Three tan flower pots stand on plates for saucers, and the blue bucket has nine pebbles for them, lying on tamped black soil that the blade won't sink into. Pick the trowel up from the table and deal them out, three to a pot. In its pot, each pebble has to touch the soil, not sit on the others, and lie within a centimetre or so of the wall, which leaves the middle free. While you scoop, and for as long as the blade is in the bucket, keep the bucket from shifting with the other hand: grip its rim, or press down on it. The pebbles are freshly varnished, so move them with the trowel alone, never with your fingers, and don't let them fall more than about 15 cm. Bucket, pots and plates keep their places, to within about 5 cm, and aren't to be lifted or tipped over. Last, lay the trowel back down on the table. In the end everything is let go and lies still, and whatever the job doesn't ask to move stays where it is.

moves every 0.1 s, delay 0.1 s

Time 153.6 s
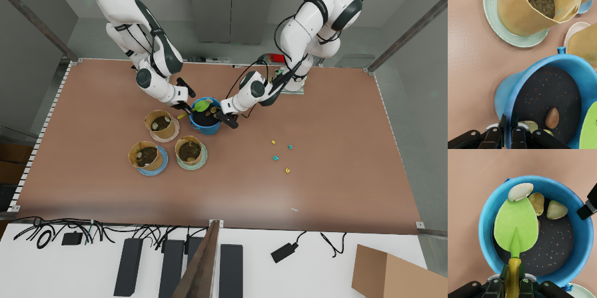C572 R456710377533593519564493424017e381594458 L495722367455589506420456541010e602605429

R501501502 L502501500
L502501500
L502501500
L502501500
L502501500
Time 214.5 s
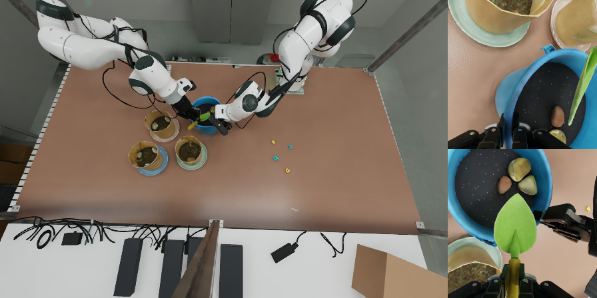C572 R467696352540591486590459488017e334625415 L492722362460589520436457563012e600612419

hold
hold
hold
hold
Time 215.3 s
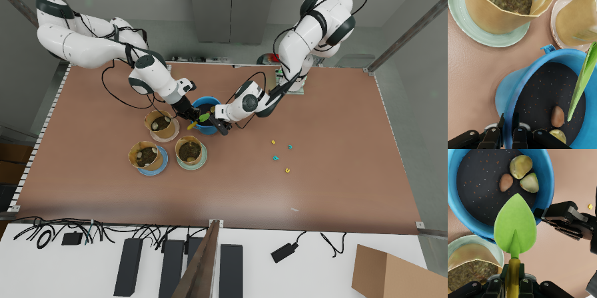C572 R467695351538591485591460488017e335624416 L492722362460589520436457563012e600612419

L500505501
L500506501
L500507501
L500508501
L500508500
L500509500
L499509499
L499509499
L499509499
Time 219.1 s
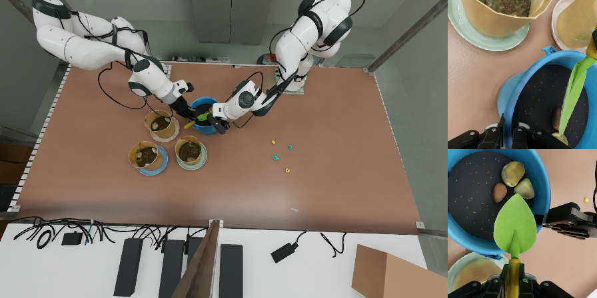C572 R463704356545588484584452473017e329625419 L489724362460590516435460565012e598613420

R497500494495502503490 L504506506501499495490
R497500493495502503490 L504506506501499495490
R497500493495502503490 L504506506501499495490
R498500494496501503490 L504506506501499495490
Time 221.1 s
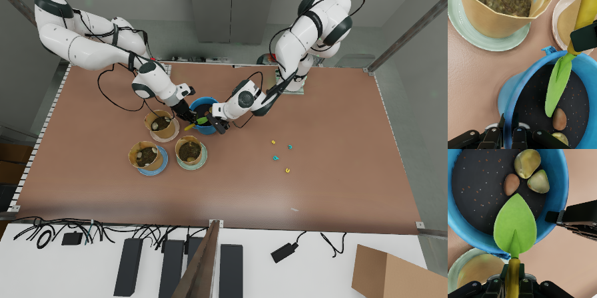C572 R462710355539590480588457478017e333622419 L489724362461591515435461565012e598613420

R506504496494500501490 L504506506501499496490
R504503498493502502490 L504506506501499496490
R502503501493503503490 L504506506501499496490
R499506506497503502490 L504506506501499496490
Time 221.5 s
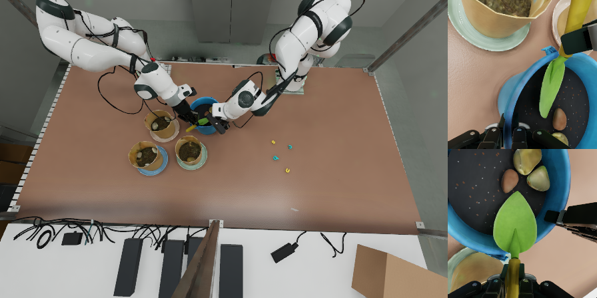C572 R463711354540588476587455481017e334622418 L489724362461591515435461565012e598613420

R495509510501502500490 L504506506501499496490
R493509515 L504506506501499496490
R491509519503501500490 L504506506501499496490
R490510522504500499490 L504506506501499496490
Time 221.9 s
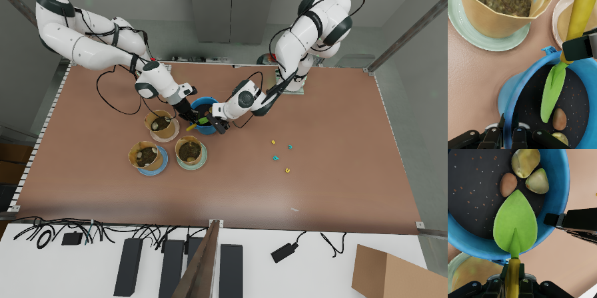C572 R464712356541588474586454479017e334621419 L489724362461591515435461565012e598613420

R491510524505500499490 L504506506501499496490
R492508525505500499490 L504506506501499496490
R494506526505500499490 L504506506501499496490
R495505528505499498490 L504506506501499496490
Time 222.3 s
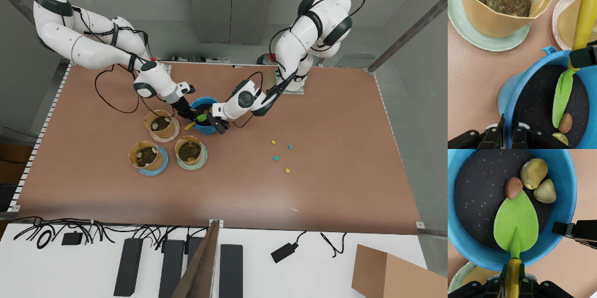C572 R461715361542588477585453477017e332621421 L489724362461591515435461565012e598613420

R496505529505499498490 L504506506501499496490
R496505528506499497490 L504506506501499496490
R496505526507499497490 L504506506501499496490
R497504521506499497490 L504506506501499496490
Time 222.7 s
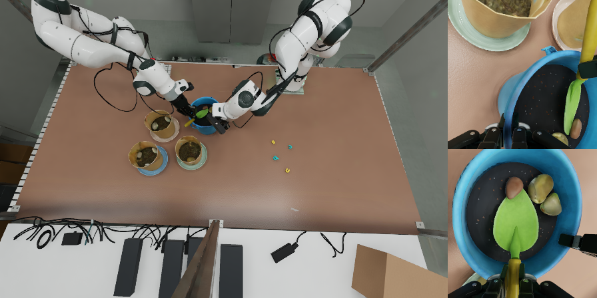C572 R459716368543588479584452475017e329620423 L489724362461591515435461565012e598613420

R499503520507499497490 L504506506501499496490
R500502519507499496490 L504506506501499496490
R501502520507499496490 L504506506501499496490
R501502521507498496490 L504506506501499496490
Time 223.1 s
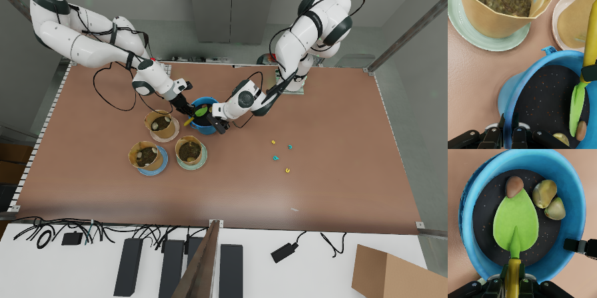C572 R458718370545587481583452474017e327621424 L489724362461591515435461565012e598613420

R502501518506498497490 L504506506501499496490
R502500517506498497490 L504506506501499496490
R502499516506498497490 L504506506501499496490
R503499515505498497490 L504506506501499496490
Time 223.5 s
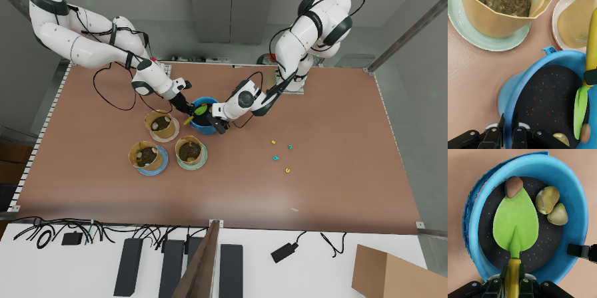C572 R457719373546587483583451473017e326622425 L489724362461591515435461565012e598613420

R503498513505498498490e492508498 L504506506501499496490
R504498512504498498490 L504506506501499496490
R504497511504498498490 L504506506501499496490
R504497510504498498490 L504506506501499496490
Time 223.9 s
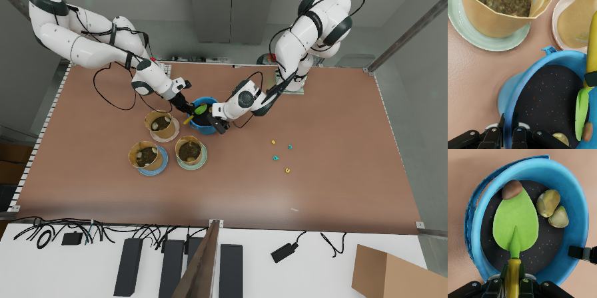C572 R457719374547587484582451472017e325622425 L489724362461591515435461565012e598613420

R503497509504498498490 L504506506501499496490
R503497508503498498490 L504506506501499496490
R503496504 L504506506501499496490
R502497503 L505506505501499496490
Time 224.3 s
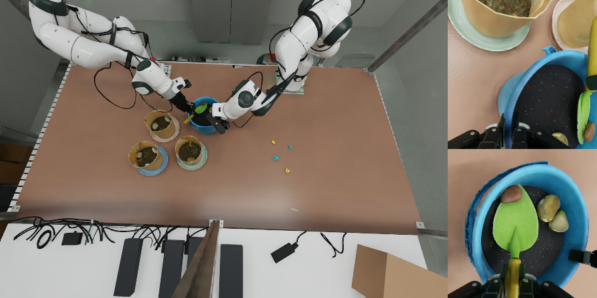C572 R458719376547587486582451471017e325623425 L489724362461591515435461565012e598613420

R502498503 L505506505501499496490
R502499503 L505506505501499496490
R501500503 L505506505501499496490
R502500502 L505506505501499496490
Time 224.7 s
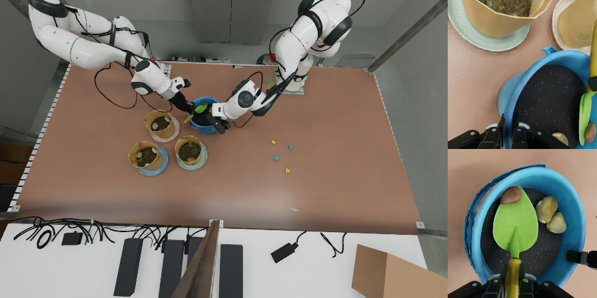C572 R458718376549586488582450472017e323624424 L489724363461591515435461565012e598613420

R501501502 L505506505501499496490
R501501502 L505506505501499496490
R501501502 L505506505501499496490
R501501502501501503490 L505506505501499496490
R501501501502502505490 L505506505501499496490
R500501501505504509490 L505506505501499496490
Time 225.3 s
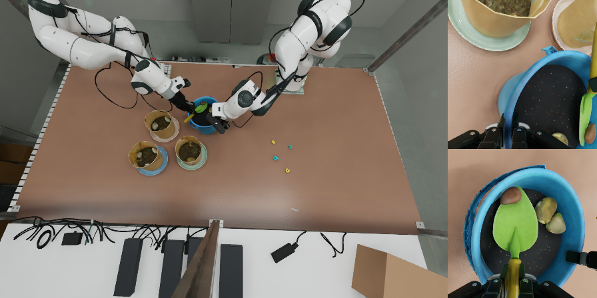C572 R458718376548587488582451471017e323624424 L489724363461591515435461566011e597613420

R500501498506506512490 L506506504502499496490
R501501496507507514490 L506506503502499497490
R503502495507507516490 L506506502502500497490
R503502494507508516490 L506506502502500497490
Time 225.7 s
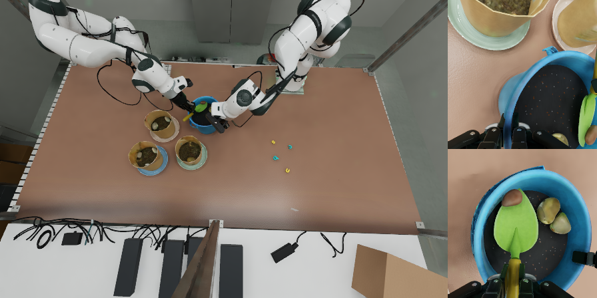C572 R457718378540591494585461464017e325623423 L489724363462591515435462565011e597612420

R502502493506509517490 L506506502502500497490
R501502493506509518490 L506506501501500497490
R501502492505510518490 L507506501501499497490
R500502491505510519490 L507506500501499497490
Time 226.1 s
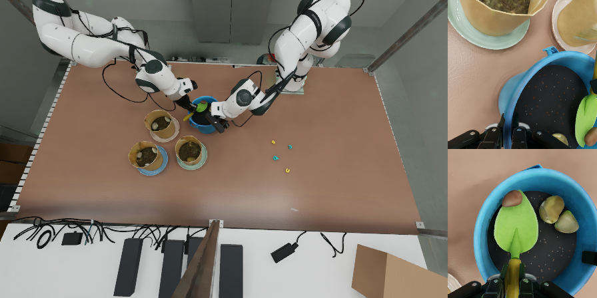C572 R457717379528596503587476456017e331623419 L488724364462591515435462566011e597612420

R500502490505510519490 L507506500
R500502489505510519490 L507506500
R499501489505510519490 L507506500
R498501489504508516490 L507506500
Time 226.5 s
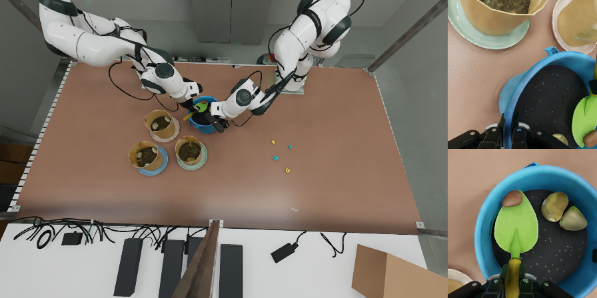C572 R457718379514598511586493449017e340621416 L488724364462591515434462565011e597612421

R498500488504507513490 L507506500
R497499488504505507490 L507506500
R496498488505504502490 L507506500
R495497488505503497490 L507506500
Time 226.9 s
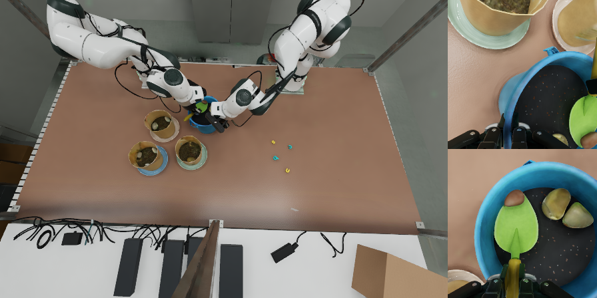C572 R457718379506598518584505445017e347621414 L488724364463591515434462565011e597612421

R496496488506502495490 L507506500
R496495488507501492490 L507506500
R497496488508501490490 L507506500
R499490485507501489490 L507506500
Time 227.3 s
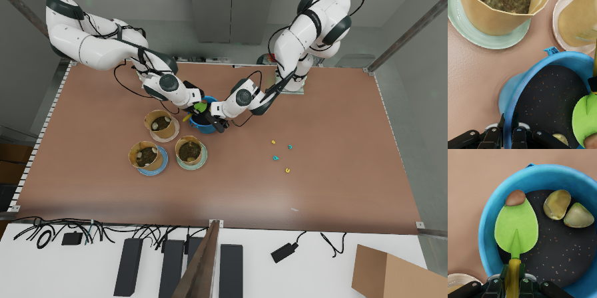C572 R456718379510596525584505446017e345622413 L488724364463591515434462565011e597612421

R501483482506502489490 L507506500
R503477479504502491490 L507506500
R503474476502502494490 L507506500
R500480476500502498490 L507506500
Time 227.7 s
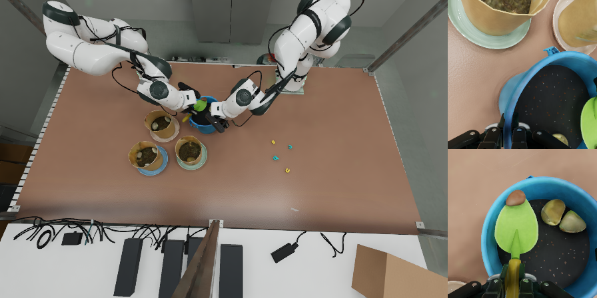C572 R456715378520592533585501447017e339626412 L488724364463592515434462565011e597612421

R499487478498503500490 L507506500
R498493480497503501490 L507506500
R498496482497503501490 L507506500
R497497482497503501490 L507506500
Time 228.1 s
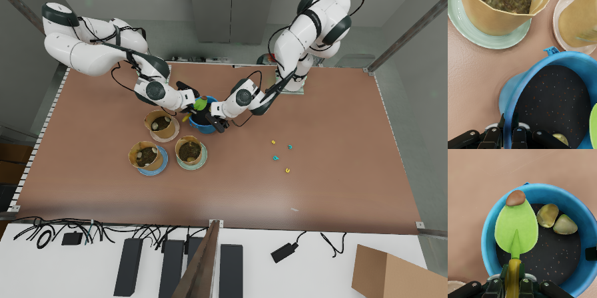C572 R457711377522592534585499447017e339627411 L488724364463592515434462565011e597612421

R497498482497503501490 L507506500
R497498483498503501490 L507506500
R497500486498502502490 L507506500
R497502491498501502490 L507506500
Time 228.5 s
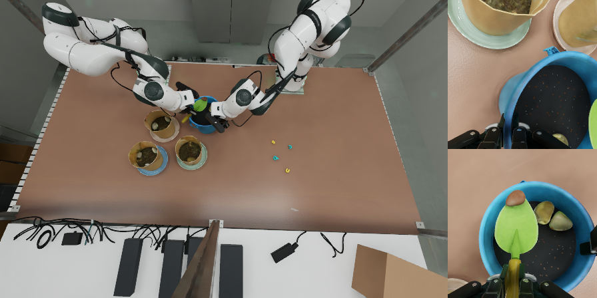C572 R457710374523592533584499445017e339627411 L488724364463592515434462565011e597612421

R498503495 L507506500
R500503498 L507506500
R500503498 L507506500
R500502499 L507506500
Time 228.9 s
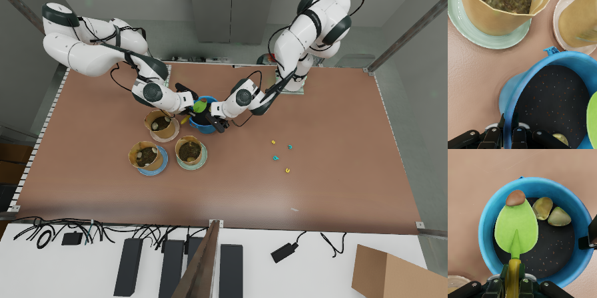C572 R456710373523592532584499445017e339627411 L488724364463592515434462565011e597612421

L507506500
L507506500
R499500498 L507506500
L507506500
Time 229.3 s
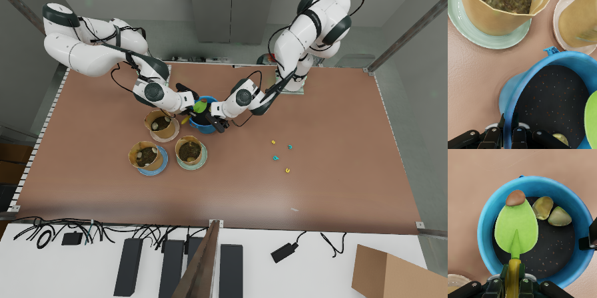C572 R457711373522592532584499446017e339627411 L489724364463592515434462565011e597612421

L507506500
L507506500
L507506500
L507506500
R499499500501500499490 L507506500
R499498500503500498490 L507506500
R496497495506502496490 L507506500
R493495491508504494490 L507506500
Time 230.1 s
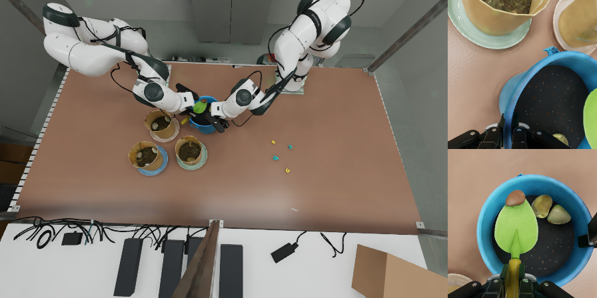C572 R456711372522592531583499445017e339627411 L489724364463592515434462565011e597612421

R486494482509509492490 L507506500
R480493475510513491490 L507506500
R485493483509510491490 L507506500
R485494481507512491490 L507506500
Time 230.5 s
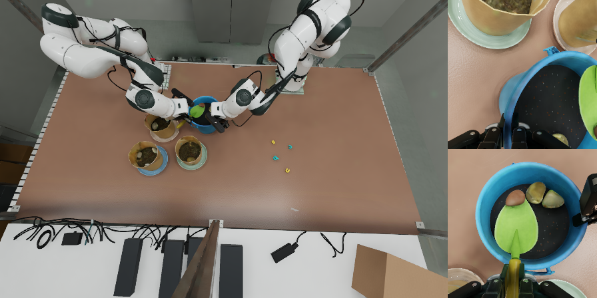C572 R451710364526591532578500437017e337628412 L489724364463592515434462564011e597612421

R487495479506514492490 L507506500
R489495479505515492490 L507506500
R487496474504517492490 L506506500
R485496471504519492490 L507506500
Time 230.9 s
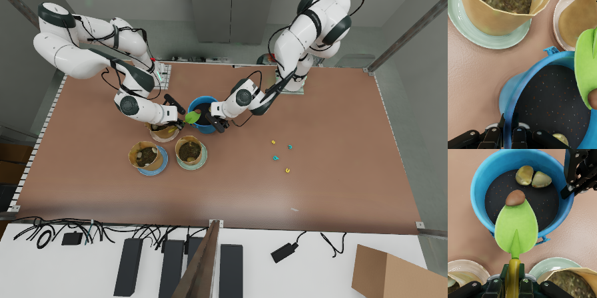C572 R443710356531591528569499427017e332628414 L489724364463592515434462564011e597612421

R488496475504517492490 L507506500
R487496473503519493490 L506506500
R487496471503520493490 L507506500
R490496476503517493490 L506506500
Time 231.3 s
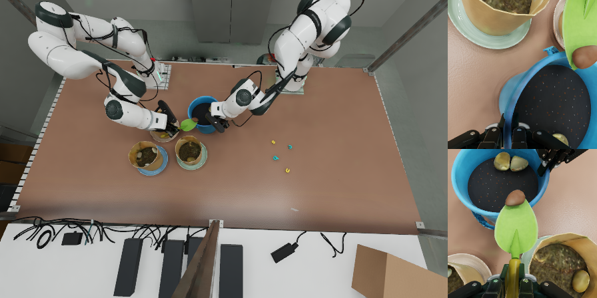C572 R437710346537590521554498416017e329628416 L489724364463592515434462564011e597612421

R488497473502518494490 L506506500
R486498470502520494490e492499507 L506506500
R490498477502517495490 L506506500
R489503476502517496490 L506506500
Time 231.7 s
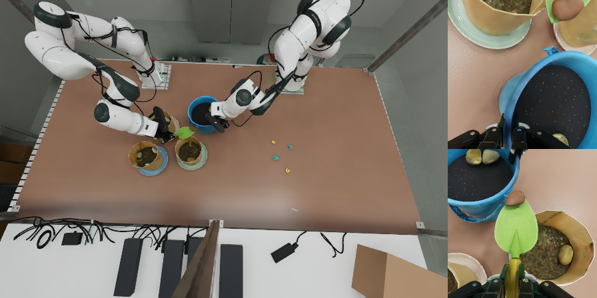C572 R432709336543589514538496407017e326629417 L489724364463592515434462564011e597612421

R487506474501518497490 L506505500
R489512474501519498490 L506506500
R491517475500518500490 L506506500
R499520482499514505490 L506506500
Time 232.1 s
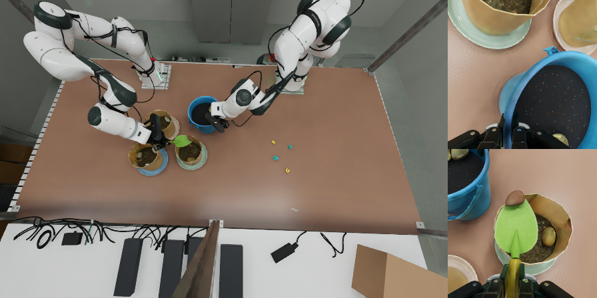C572 R427712327546589505521495402017e327628418 L489724364463592515434462564011e597612421

R507521488499510509490 L506506500
R517519494497506516490 L506506500
R523515496495503521490 L506506500
R525511498492500523490 L506506500
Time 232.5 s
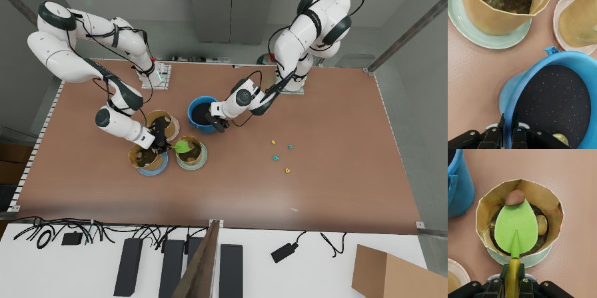C572 R429718324538593500512495401017e333626416 L489724364463592515434462564011e597612421

R523509499490499524490 L506506500
R516508501489497524490 L506506500
R510509501489496523490 L506506500
R506510501489494520490 L506505500
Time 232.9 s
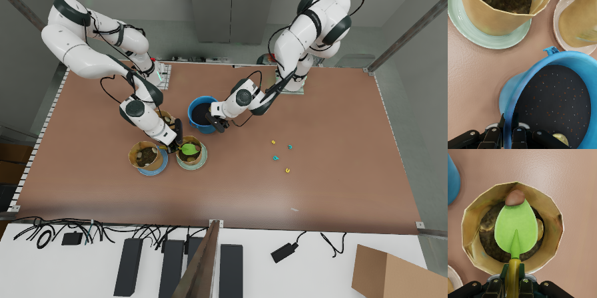C572 R438719323515598490516488402017e349620414 L489724364463592515434462564011e597612421

R505512501490494517490 L506506500
R504513501490492513490 L506506500
R504514501489491510490 L506506500
R502514502487488506490 L506506500
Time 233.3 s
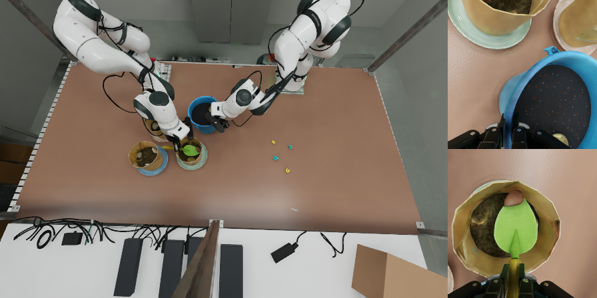C572 R440719321499597477526478406017e359616415 L489724364463592515433462564011e597612421

R501515504485485503490 L506505500
R500515506484484501490 L506506500
R498515509484483500490 L506506500
R497514510487485500490 L506506500
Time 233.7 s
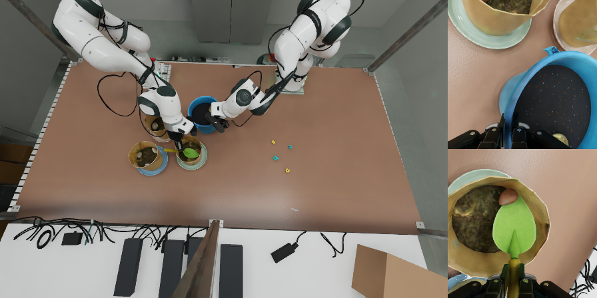C572 R442718317498591459541464416017e362613417 L489724364463592515433462564011e597612421

R496512510490486501490 L506505500
R494509508495491501490 L506506500
R491507505498495502490e501494507 L506506500
R486502504503501501490e499495506 L506506500
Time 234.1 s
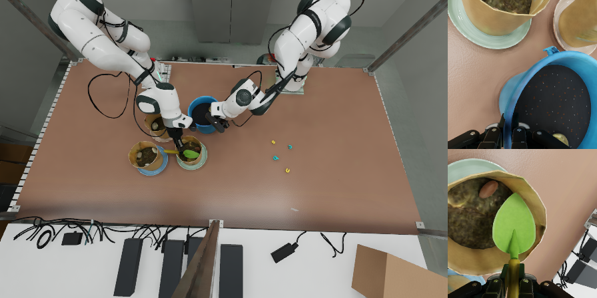C572 R442718316502586448551455427017e362611420 L489724364463592515433462564011e597612421

R483498503507504500490 L506506500
R478491505513508498490 L506506500
R473486506517511497490 L506505500
R467481510519513495490 L506505500
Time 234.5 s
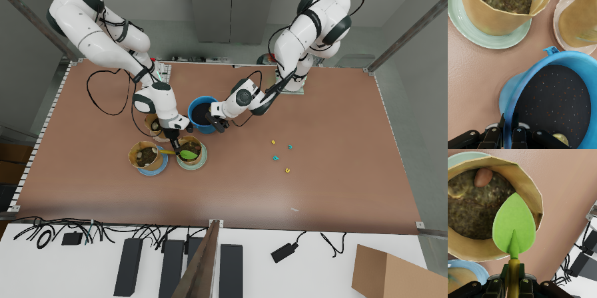C572 R437714314500588452546458422017e361609423 L489724364463592515433462564011e597612421

R463479513520514494490 L506506500
R456478519519513493490 L506506500
R452477522518513492490 L506505500
R451478524516512492490 L506505500
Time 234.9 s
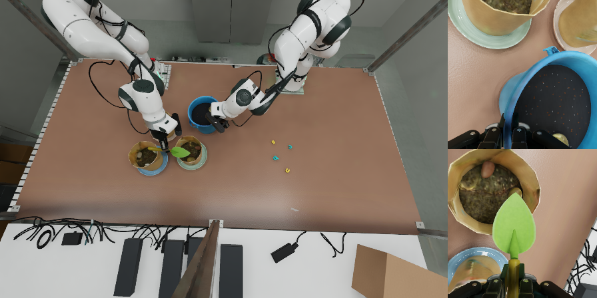C572 R427704315499594467531469410017e357606427 L489724364463592515433462564011e597612421

R452480525514511493490 L506505500
R463487523511507495490e492487526 L506506500
R473493521509505496490e497490521 L506506500
R485502517507502498490 L506505500
